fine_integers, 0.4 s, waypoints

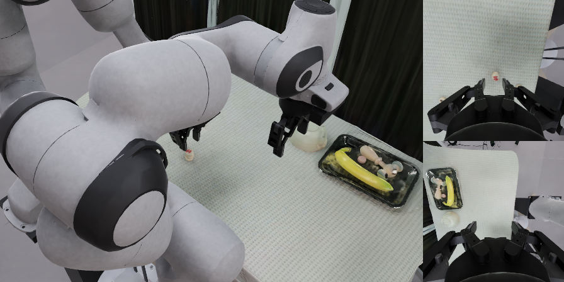R 334 -257 313, 0 -1 -100, -100 -1 0, 85. L 343 68 75, 0 0 -100, -100 0 0, 44. Camera -274 -567 1021, 51 45 -73, 67 -74 0
33416,-25731,31304,22213,-22099,118,8489,34277,6792,7457,-22135,22235,-43,4416

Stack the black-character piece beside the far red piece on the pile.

33417,-25730,31305,22213,-22099,118,8488,48869,14265,6630,-22184,22269,3,4409
